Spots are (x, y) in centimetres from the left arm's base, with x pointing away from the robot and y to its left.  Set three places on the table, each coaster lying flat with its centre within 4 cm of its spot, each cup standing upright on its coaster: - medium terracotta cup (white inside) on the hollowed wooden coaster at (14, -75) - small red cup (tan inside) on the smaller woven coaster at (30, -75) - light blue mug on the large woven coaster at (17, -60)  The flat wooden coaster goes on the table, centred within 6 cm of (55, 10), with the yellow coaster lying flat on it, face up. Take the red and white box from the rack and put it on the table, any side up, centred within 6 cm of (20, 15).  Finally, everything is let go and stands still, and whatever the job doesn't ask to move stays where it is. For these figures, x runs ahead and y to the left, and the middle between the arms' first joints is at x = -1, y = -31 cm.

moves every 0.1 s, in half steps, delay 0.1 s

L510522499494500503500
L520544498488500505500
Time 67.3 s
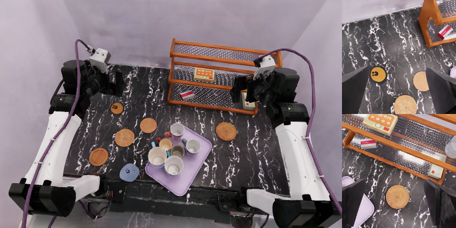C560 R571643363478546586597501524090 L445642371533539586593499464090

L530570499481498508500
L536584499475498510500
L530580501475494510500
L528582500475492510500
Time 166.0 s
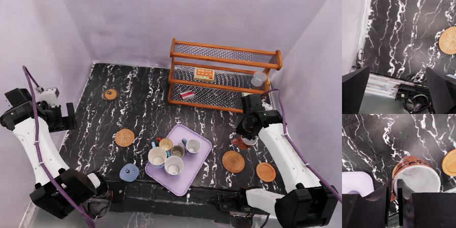C560 R582684331527589536580500440006 L394668332491585551598500519089

R547522466498492500495
R558528455496494500495
R549522466496494500495
R545520468496492500495
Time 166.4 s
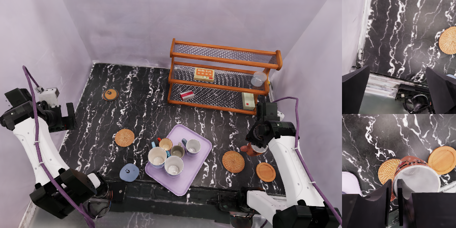C560 R592684322528589536578501438006 L394668332491585551598500519089

R543524464496490500495
R552530449496492500495
R543526462496492500495
R539530466498490500495
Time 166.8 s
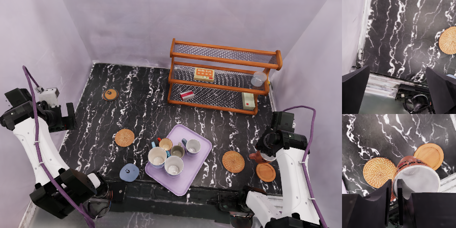C560 R600686313529589536577500436006 L394668332491585551598500519089

R541538466496488502495
R548550454494490505495
R541538468498490502495
R527544492500486500495
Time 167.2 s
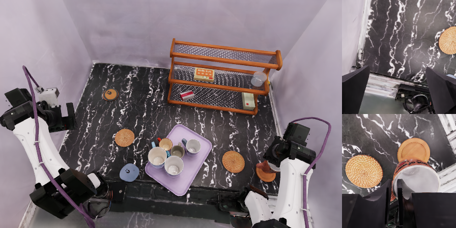C560 R606689305529590533576500434006 L394668332491585551598500519089

R515556509502482500495
R511558515502486502495
R512550517504490502495
R512534523506492499495
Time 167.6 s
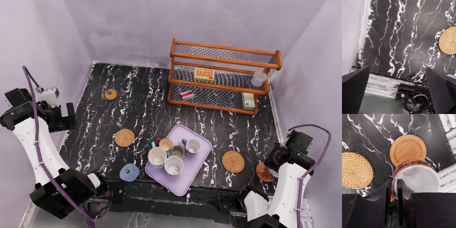C560 R607696302527591533578499438006 L394668332491585551598500519089

R512530525506494497495
R508528523504494500495
R508526519
R508520519
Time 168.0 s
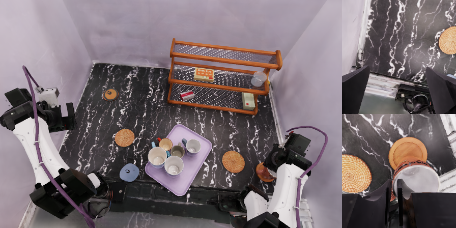C560 R608699303527590534579499439006 L394668332491585551598500519089

R506518518
R506516518
R505516516
R505516516502496502521
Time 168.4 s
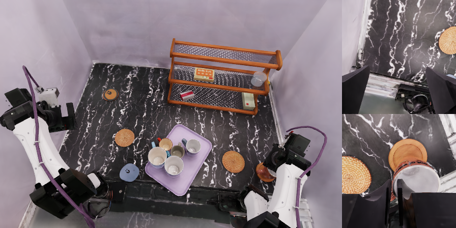C560 R608699303528590535579499439006 L394668332491585551598500519089

R503516514502496502521
R503514512500498502519
R499512506
R496504500
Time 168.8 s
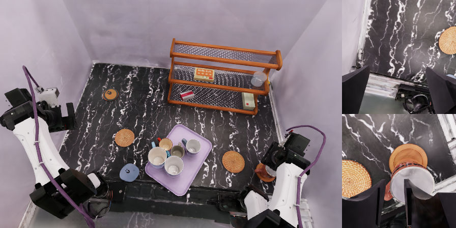C560 R610700305528589536580499440026 L394668332491585551598500519089

R496496498
R496448496
R496402496
R496404498
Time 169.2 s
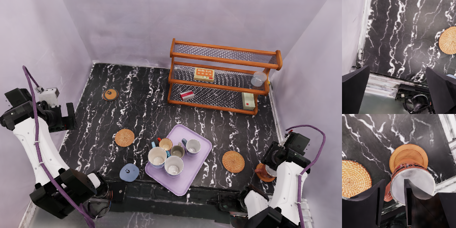C560 R610699305527589536580500440026 L394668332491585551598500519089

R494434495
R484486481493500507500
R482504477491500509500
R489500485495500506500
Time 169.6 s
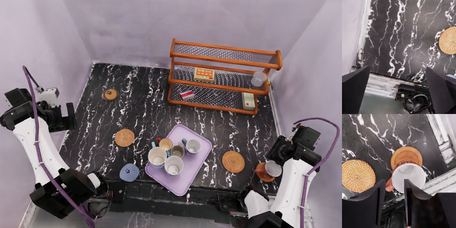C560 R610689306528588538580500440026 L394668332491585551598500519089

R491496491
R495494494
R500492500
R504492504
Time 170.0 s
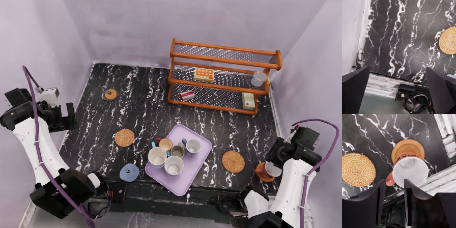C560 R608690304525590535580501440026 L394668332491585551598500519089

R504492504
R504496504
R504496502
R502498502
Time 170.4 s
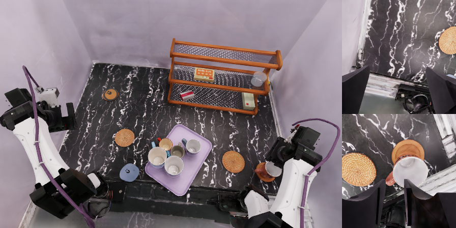C560 R609689305525590535580501440026 L394668332491585551598500519089

R502498502
R502498502
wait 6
R481494508502492500500
R459488512504484500500
R431482516506476501500
R411478516506470503500
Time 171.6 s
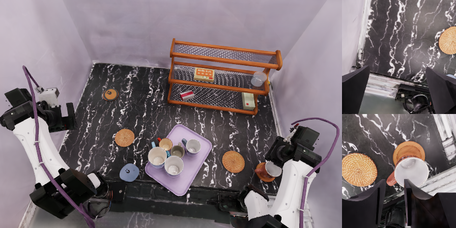C560 R607688306525589539583501444026 L394668332491585551598500519089

R420484507503476506500
R420484503501478506540
R418486501499478506540
R412484504501476506536
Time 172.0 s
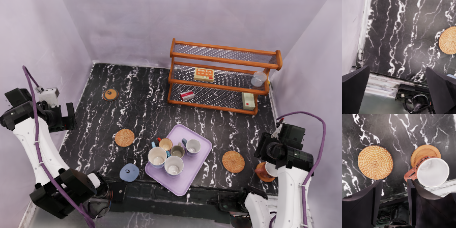C560 R594684310517586548592504461050 L394668332491585551598500519089

R412482504501476506508
R416482503500478504505
R420482503500480502500
R418482505502480502500
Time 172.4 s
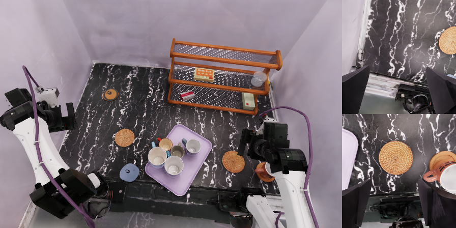C560 R579680312504584553598507481072 L394668332491585551598500519089

R420484507502480502500
R425484511502482500500
R423484515504480500500
R421482519506480499500
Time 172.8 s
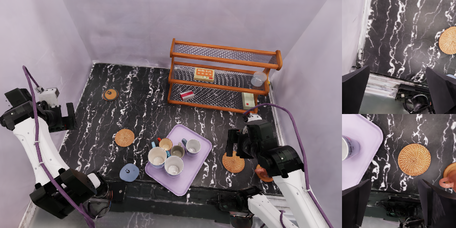C560 R566676313493582556600509499072 L394668332491585551598500519089

R422480521508480501500
R418476525510478501500
R416472527510478503500
R416472527512476503500
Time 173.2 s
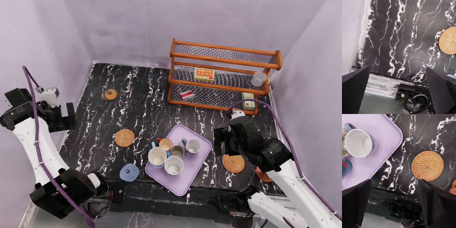C560 R553674315484582555598509515072 L394668332491585551598500519089

R412474526512474503500
R410476524512472501500
R412476524512472501500
R410476526512470501500
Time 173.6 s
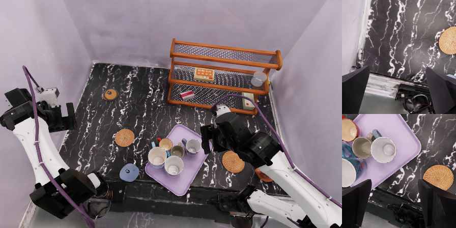C560 R540670318473579555595511531072 L394668332491585551598500519089

R410476526514468501500
R412476522512466501500
R405476520512462501500
R401478519512460503500
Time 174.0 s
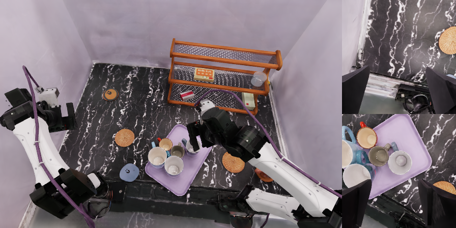C560 R527666321465576554589509545072 L394668332491585551598500519089

R407480516512462503500
R403482512512460503500
R401480513512458503500
R407480512510460503500
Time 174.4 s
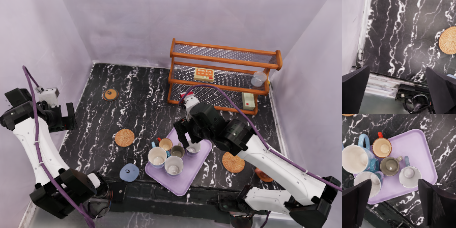C560 R515663324455573551580507560072 L394668332491585551598500519089

R403482510510458503500
R402484508510456503500
R410486506510458503500
R404486504510456503500
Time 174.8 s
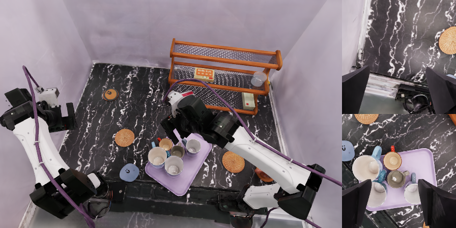C560 R501660328444570544566505575072 L394668332491585551598500519089

R402488504512454503500
R410488502510458505500
R406490502509462511500
R404490500506464518500
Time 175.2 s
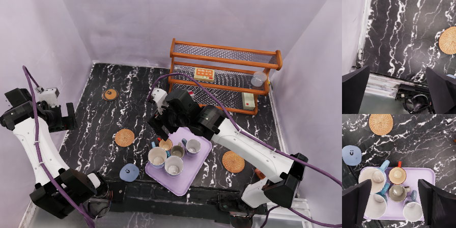C560 R490659330437568537553503585072 L394668332491585551598500519089

R396484503506466522500
R388484502506464526500
R386486500504462528500
R391486497504464528500
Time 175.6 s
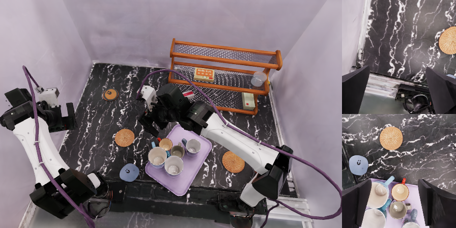C560 R477657333426561528539505592072 L394668332491585551598500519089

R389484498505462530500
R387484498505460532500
R395482497507464530500
R395484497507462530500
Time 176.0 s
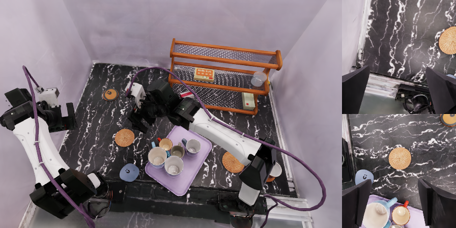C560 R464656335416552519526508596072 L394668332491585551598500519089

R395486495505460532500
R405486494505464530500
R403494494505462530500
R403500494505460532500
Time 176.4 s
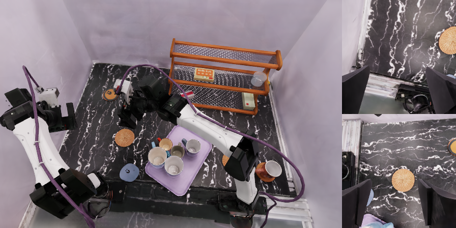C560 R451655338409540507511508599072 L394668332491585551598500519089

R415496493504466528500
R427522490504466528500
R437544487504466526500
R439552489504466526500
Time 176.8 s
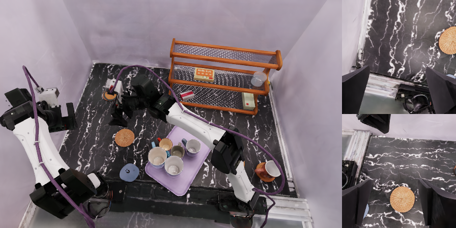C560 R440657339404529494496507600072 L394668332491585551598500519089

R447576491503472516500
R457592490502478504500
R465588489504482500500
R473584490507486491500
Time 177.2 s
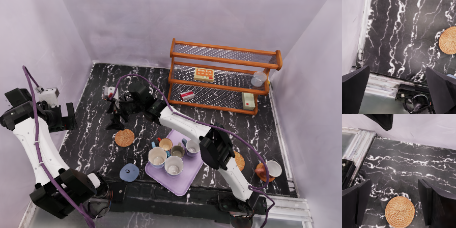C560 R433670339404524484485506599072 L394668332491585551598500519089

R475588490509488483500
R479598486508492475500
R486586479504494476500
R490602475502496472500
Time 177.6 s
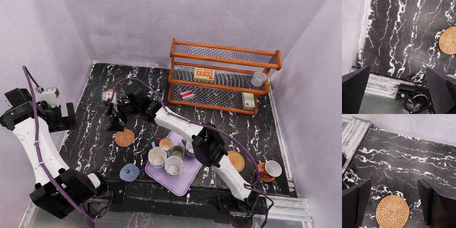C560 R430679342406528482481501598072 L394668332491585551598500519089

R492612475501496470500
R490620479501496470500
R494606480500498472500
R498604478500498474500
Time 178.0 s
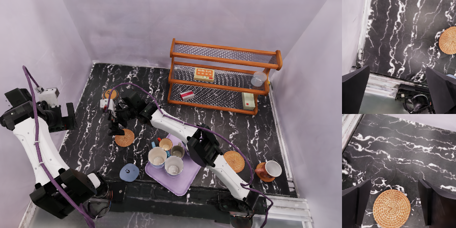C560 R429692341410540481480501598072 L394668332491585551598500519089

R498590478500498476500
R496578478500498480500
R494572478500498482500
R496568476498498482500
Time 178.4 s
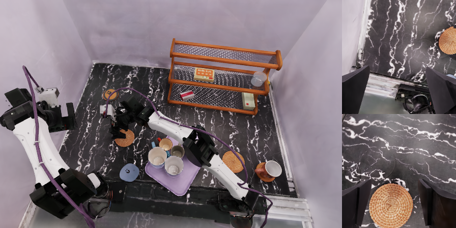C560 R430700341413546482481502598072 L394668332491585551598500519089

R496560476499498484500
R496552476499496486500
R498550476499496488500
R498548474499496488500
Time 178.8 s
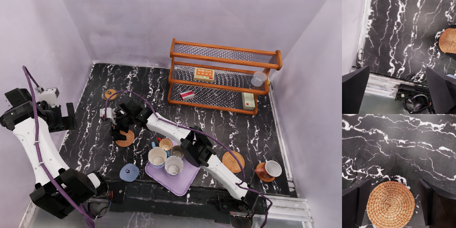C560 R430706341415550483481501598072 L394668332491585551598500519089

R498550474497498488500
R498552474497498488500
R496550474497498488500
R496546474497496488500
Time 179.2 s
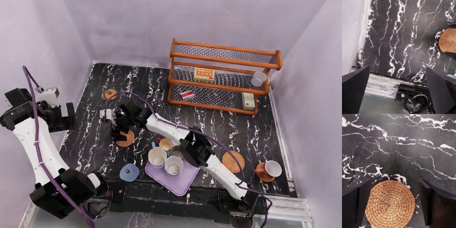C560 R430708341416551483481501598072 L394668332491585551598500519089

R496538474495496490500
R498532474495496492500
R498528474495498492500
R498526474495498492500
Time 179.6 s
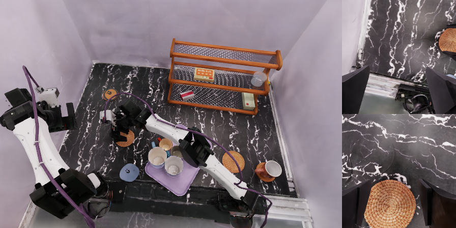C560 R429710341417553483481501598072 L394668332491585551598500519089

R498526474495498492500
R500524480495498492500
R503522490495500494500
R506516499
